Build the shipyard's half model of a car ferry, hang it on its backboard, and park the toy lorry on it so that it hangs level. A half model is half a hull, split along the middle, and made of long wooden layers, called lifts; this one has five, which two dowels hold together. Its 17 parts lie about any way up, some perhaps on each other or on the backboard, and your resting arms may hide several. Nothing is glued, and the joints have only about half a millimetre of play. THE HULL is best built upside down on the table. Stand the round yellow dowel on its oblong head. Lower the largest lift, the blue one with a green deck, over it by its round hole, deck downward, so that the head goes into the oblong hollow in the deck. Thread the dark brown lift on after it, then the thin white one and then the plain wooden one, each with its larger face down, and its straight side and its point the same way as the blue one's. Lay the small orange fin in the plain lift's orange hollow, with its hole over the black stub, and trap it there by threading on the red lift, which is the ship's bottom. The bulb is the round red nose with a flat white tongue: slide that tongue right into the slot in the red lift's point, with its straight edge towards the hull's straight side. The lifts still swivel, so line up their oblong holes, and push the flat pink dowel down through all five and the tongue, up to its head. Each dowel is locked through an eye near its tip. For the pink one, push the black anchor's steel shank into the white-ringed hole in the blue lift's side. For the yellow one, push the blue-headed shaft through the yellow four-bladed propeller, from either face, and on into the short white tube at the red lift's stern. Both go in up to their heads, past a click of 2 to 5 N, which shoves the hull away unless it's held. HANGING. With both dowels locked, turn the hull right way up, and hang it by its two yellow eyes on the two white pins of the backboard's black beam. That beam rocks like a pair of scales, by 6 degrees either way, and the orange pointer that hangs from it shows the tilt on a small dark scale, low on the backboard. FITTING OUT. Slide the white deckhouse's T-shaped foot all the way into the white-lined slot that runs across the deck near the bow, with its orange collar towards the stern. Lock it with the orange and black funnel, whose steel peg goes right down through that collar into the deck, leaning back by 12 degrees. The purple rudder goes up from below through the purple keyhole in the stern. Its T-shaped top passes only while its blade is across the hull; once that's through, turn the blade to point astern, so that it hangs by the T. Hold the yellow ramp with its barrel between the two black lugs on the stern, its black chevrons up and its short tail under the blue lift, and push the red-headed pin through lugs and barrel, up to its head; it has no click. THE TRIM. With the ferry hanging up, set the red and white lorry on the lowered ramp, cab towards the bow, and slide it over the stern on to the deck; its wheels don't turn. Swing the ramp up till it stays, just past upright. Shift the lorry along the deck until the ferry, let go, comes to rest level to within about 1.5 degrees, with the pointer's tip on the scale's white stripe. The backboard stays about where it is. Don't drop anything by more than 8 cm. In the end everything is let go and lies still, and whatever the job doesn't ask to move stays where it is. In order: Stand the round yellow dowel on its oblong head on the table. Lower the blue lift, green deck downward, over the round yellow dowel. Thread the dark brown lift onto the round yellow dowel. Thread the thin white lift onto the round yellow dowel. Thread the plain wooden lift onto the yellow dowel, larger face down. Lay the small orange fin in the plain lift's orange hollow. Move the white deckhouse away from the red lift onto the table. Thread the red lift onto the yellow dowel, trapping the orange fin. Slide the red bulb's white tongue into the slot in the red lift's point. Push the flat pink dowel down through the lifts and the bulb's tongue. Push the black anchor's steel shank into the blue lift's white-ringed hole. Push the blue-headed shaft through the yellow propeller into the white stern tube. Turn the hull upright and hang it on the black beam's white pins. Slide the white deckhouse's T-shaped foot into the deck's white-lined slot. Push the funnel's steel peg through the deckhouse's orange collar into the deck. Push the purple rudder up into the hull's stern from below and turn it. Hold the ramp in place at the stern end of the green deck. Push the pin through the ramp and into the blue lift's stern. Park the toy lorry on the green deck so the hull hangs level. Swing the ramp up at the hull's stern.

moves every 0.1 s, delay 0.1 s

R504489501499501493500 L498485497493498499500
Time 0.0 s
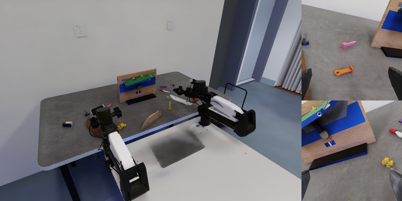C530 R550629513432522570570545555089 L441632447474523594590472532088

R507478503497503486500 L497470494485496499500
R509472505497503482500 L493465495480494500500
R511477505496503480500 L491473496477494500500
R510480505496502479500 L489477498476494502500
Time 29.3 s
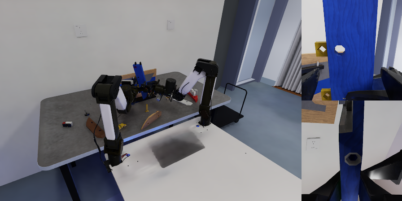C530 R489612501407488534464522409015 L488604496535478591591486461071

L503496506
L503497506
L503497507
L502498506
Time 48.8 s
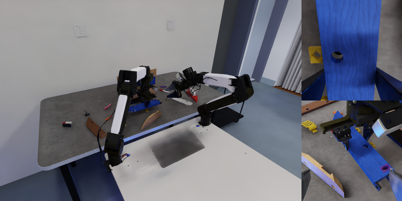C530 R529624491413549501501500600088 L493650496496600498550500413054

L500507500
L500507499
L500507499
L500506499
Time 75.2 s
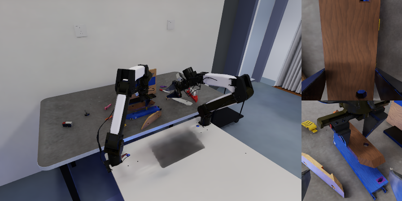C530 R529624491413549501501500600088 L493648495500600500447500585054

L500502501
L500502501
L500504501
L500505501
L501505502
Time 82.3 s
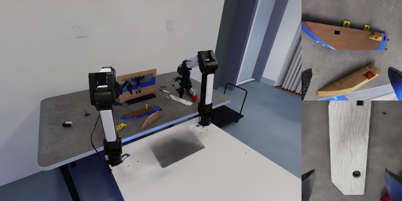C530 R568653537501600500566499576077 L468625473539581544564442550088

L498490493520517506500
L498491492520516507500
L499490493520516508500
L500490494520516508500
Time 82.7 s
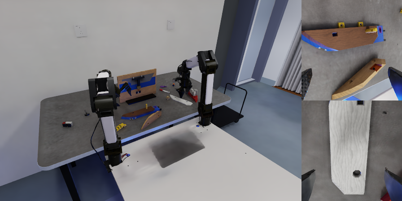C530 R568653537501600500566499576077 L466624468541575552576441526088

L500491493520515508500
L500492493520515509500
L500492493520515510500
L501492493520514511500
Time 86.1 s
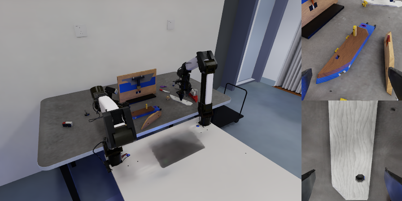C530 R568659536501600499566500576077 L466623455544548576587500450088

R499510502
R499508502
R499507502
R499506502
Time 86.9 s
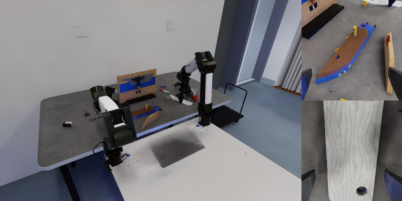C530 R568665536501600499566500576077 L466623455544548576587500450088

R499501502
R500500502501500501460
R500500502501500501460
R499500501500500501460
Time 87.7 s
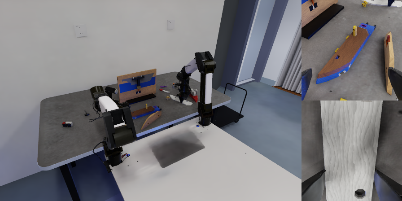C530 R568665536501600499565500576054 L466623455544548576587500450088

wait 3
R498488500
R498477500
R484465500500493499490
R470461498500486498490
R459463493499481498490
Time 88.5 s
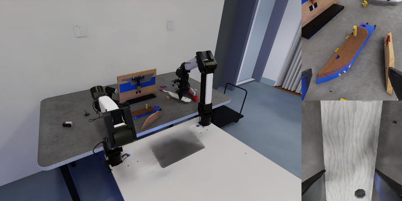C530 R561654537499600500559501581054 L466623455544548576587500450088

R458467489499480497490
R464475487499482497490
R471480486500485497490
R475481487500486497490
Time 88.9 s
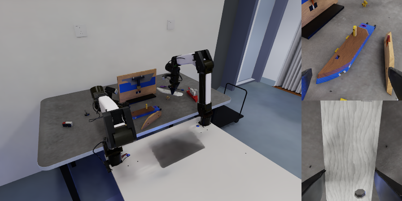C530 R544643532499600499538501593054 L466623455544548576587500450088

R473484485500486497490
R473487483500485497490
R476489484501486497490
R477492483501486497490
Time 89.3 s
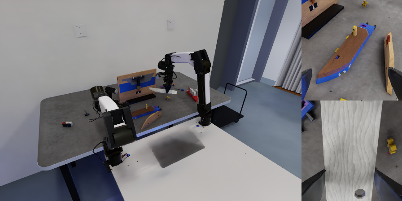C530 R532638526499600498519502598054 L466623455544548576587500450088

R475495481502486498490
R477497482501487498490
R478499482502487498490
R477503479502486498490
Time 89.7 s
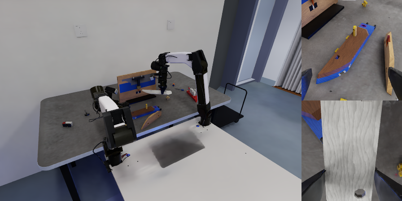C530 R522637518500600499501501600054 L466623455544548576587500450088

R477504479502486498490
R477506479502486499490
R478508478502486499490
R477509477502486499490
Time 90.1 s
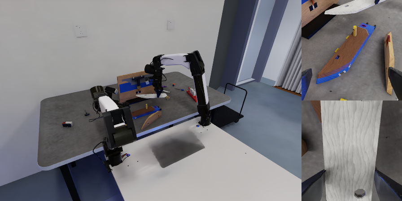C530 R513639508501600498482502598054 L466623455544548576587500450088

R479510476503487499490
R479510474503487500490
R481510475503487500490
R488508485502491499490
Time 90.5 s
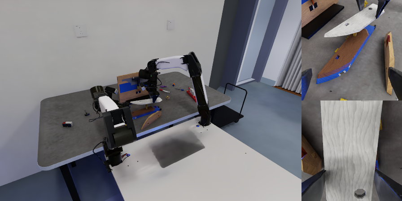C530 R505643496500600499464502593054 L466623455544548576587500450088

R492506489503493499490
R492505488503493500490
R491505487502493500490
R493505490502495500490
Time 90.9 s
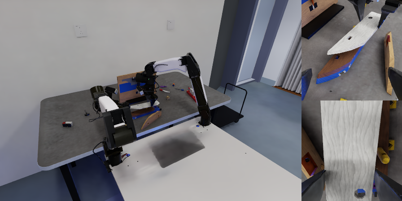C530 R502645490500600499456501590054 L466623455544548576587500450088

R495504493502496499490
R496503494502496500490
R497503496502497500490
R496502496502497500490
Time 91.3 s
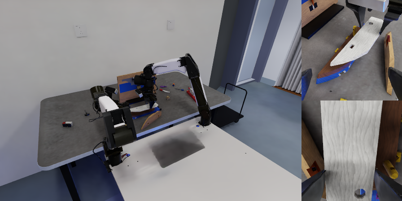C530 R500647487500600499452501588054 L466623455544548576587500450088

R496502496502497500490
R496502496502497499490
R497502498
hold
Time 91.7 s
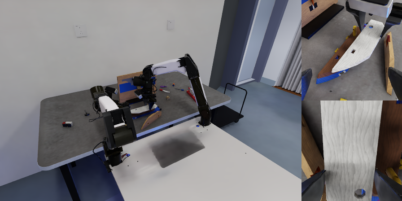C530 R499648484500600499449501586054 L466623455544548576587500450088

R500500503
R500499503
R500500503
R500500502
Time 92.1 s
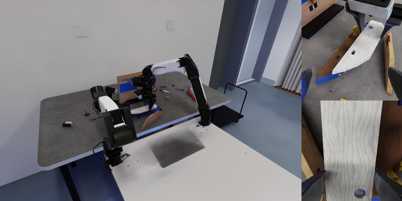C530 R499647485500600500449500586054 L466623455544548576587500450088

hold
hold
hold
R494500510
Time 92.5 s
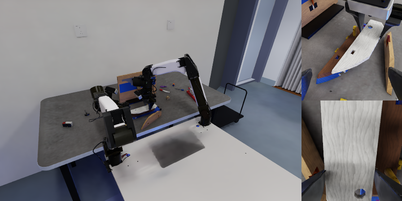C530 R499647485501600501448500586054 L466623455544548576587500450088

R489501520
R493502516
R495502514
R493500513
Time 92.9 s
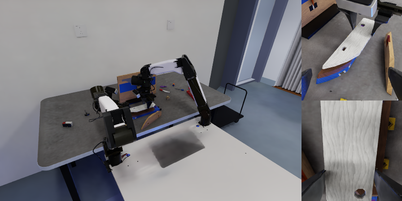C530 R495648491501600501448499586054 L466623455544548576587500450088

R492501515
R496501509
R498502505
R498502504
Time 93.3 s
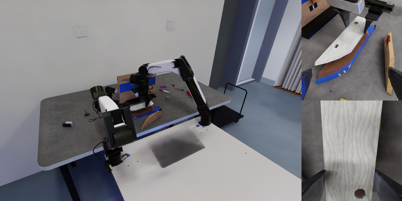C530 R493648495501600501448499586054 L466623455544548576587500450088

R499502503
R500502501
R500502500
R500503500
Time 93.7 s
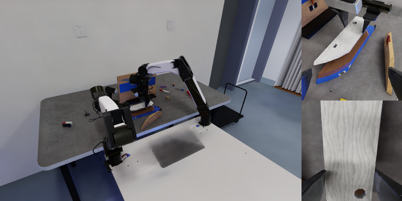C530 R493649496501600501448499586054 L466623455544548576587500450088

R500504500
R500506500
R500507500
R500507500
R499507500
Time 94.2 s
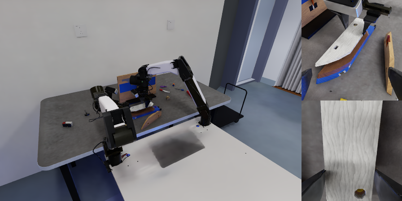C530 R493651496502600501448500586054 L466623455544548576587500450088

R499507500
R499505500
R500503500
hold
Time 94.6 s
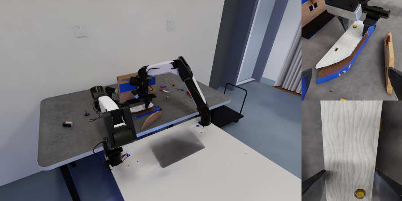C530 R493652496501600501448500586054 L466623455544548576587500450088

hold
hold
hold
hold
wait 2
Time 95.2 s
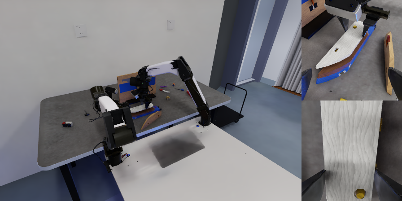C530 R493653496501600501449500586054 L466623455544548576587500450088

R500505500
R500508500
R499507500
R499506500
R500507500
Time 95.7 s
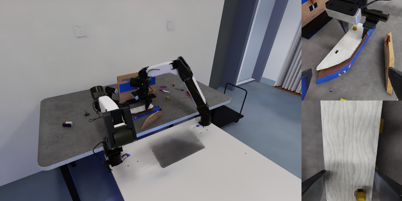C530 R493655496501600501449500586054 L466623455544548576587500450088

R500507500
R500506500
R500506500
R500506500
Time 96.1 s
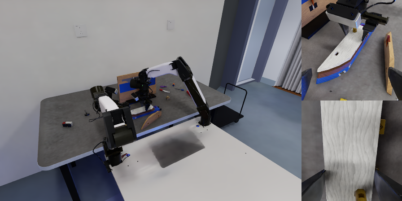C530 R493657496501600501449500586054 L466623455544548576587500450088

R500506500
R500504500
R500502500
hold
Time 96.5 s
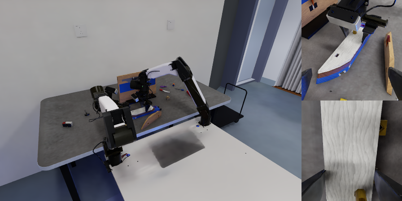C530 R493658496501600501449500586054 L466623455544548576587500450088

hold
R500501500500500499514
R500501500500500499513
R500500500500500500511
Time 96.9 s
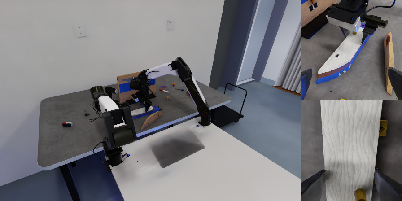C530 R493659496501600501448500586065 L466623455544548576587500450088

hold
hold
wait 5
R500488500 L510507508492502500460
R500477500 L520513516485504501460
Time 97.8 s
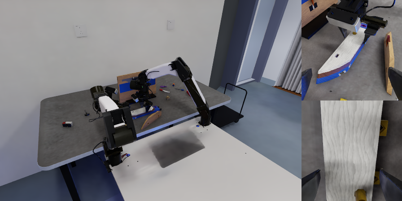C530 R493658496501600501449500586066 L468624455546550573585499448074

R504469502499503503522 L523518520482503504460
R509468503497506506522 L523519519483502506478
R509475503496506506512 L517515515487501505491
R509482503495507507500 L519515513490500506500
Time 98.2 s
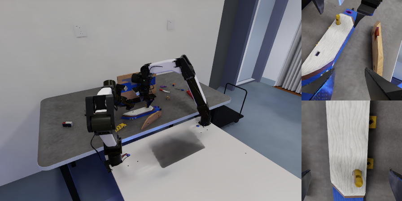C530 R494646498494600499453498588087 L478630462548567557582491443034

R511486502495508508500 L525517512490501508500
R510484503495509510500 L528518513490502509500
R503489502497506508500 L514512509494500506500
R504491501497505507500 L515512507496499506500
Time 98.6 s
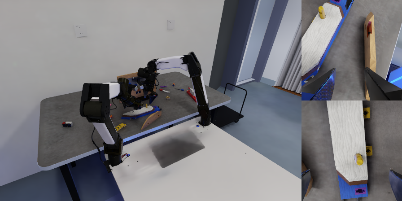C530 R499640499484599495461498592088 L488635465544577547579491440034

R507490500496506509500 L523515507495500508500
R509485503496507511500 L529519508494501510500
R504488502497505508500 L517514506497500507500
R505490500497505508500 L513519504499499506500
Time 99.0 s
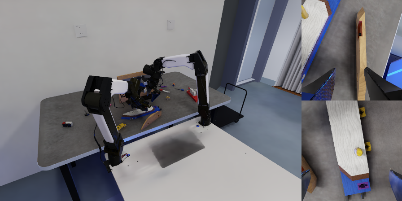C530 R502636500474596493468498595088 L497641467538583540578495438034

R509490500496506510500 L515526503499500506500
R510485502496508512500 L519534501498501507500
R504489501497505509500 L510523501499500505500
R508488499496506511500 L502509502501498503500
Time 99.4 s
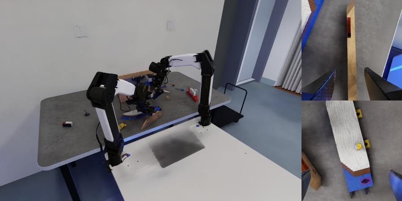C530 R506633500462592492475499597088 L504650467533587537577498436034

R515486498495508515500 L498502503
R519481498496509519500 L498502501
R517481496496509520500 L497503501
R518484494496508520500 L497503501
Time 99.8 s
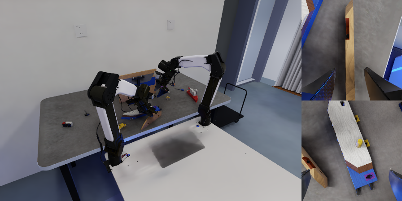C530 R515628499444583492486500599088 L504650468532586539578500437034

R518486493497507521500 L498502501
R517489492498506520500 L499501500
R514490492499505518500
R510492493499504515500
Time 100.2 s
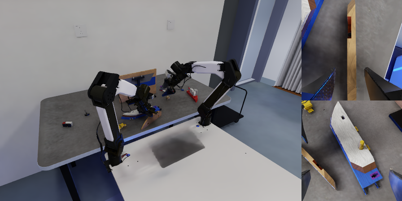C530 R523625496426567496495501600088 L503651468531587539578500438034

R504493497500502509500
R503495497500501507500
R505497497501501507500
R506498496501501508500
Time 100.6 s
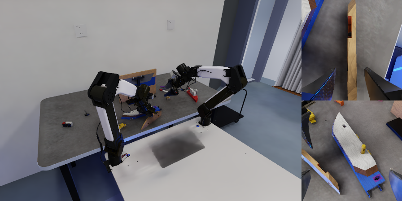C530 R526624494419559497497501600088 L503651468531587539578500438034

R504497496501501507500
R504497496500501507500
R504497497500501507500
R504497497500501507500
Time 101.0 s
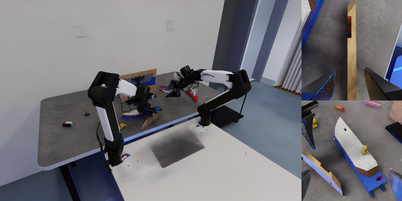C530 R528625492415553499499500600088 L503651468531587539578500438034

R501496498501500505500
R499496500
R499497501
R499497500
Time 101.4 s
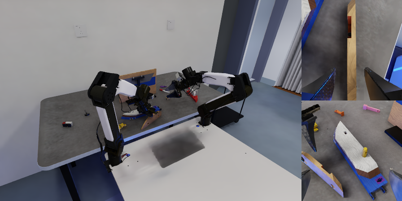C530 R528624492413550499499500600088 L503651468531587539578500438034

R499497500
R499497501
R499498501
hold
hold
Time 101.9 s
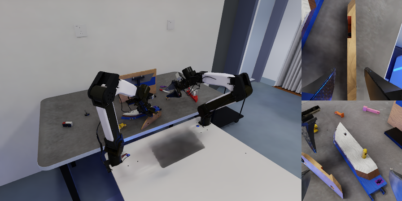C530 R528624492413549499499499600088 L503651468531587539578500438034

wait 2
L503508504
L505514506500501500500
L505512505
L505509505
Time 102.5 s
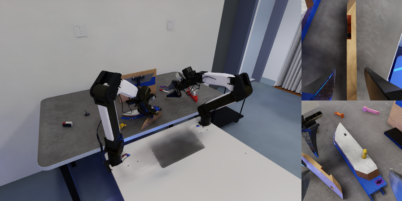C530 R528624492413549499499500600088 L504655469531587539578500437034

L505508506
L503507504
L502506504
L503506504
